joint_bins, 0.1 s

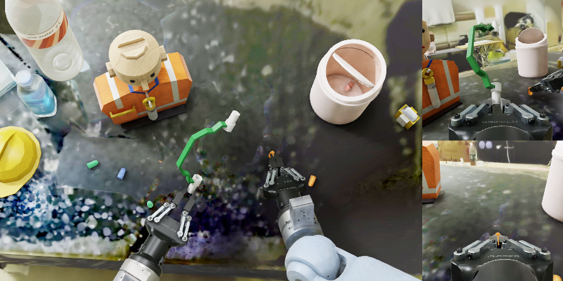R joints -56 50 -22 100 49 -1 45, 487 -183 17, 86 0 -50, 0 -100 0, 3. L joints 67 -54 11 -100 -14 -9 -4, 428 6 88, 76 -62 -20, -65 -75 -14, 15. Camera 160 19 1231, 30 -6 -95, -19 -98 0

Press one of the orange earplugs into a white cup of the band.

128 128 128 129 128 128 129 4 128 128 128 128 128 128 128 0
